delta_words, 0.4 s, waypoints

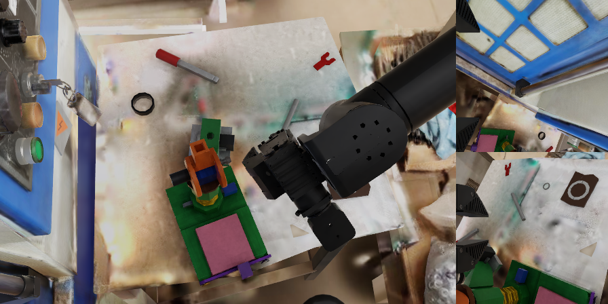R 65 862 347, -5 85 53, -82 27 -51, 32. L -209 511 -73, -32 84 44, 81 0 59, 108. Camera 1039, 0 93 37, 100 0 0

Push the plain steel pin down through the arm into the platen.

R right 18 down 59 away 36 cw 26 tipleft 7 open 1 L open 1
